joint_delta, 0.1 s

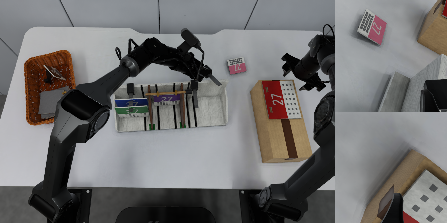R joints -18 115 -89 -8 59 37, 409 -452 140, 11 -15 -98, -78 -63 1, 65. L joints -34 133 -109 -59 42 59, 425 -120 186, 15 -78 -61, -84 -42 33, 32. Camera -5 3 877, 37 -1 -93, 0 -100 1

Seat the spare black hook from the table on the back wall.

R500500500500500500501 L477510478502512607468
